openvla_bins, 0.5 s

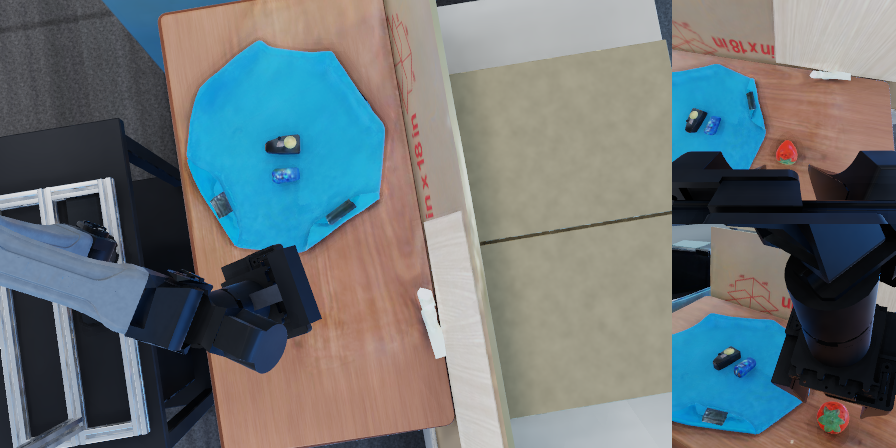R -91 100 984, 53 -13 84, 34 94 -7, 64. Camera 1052, 0 -7 -100

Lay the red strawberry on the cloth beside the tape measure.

136 126 142 128 129 129 221
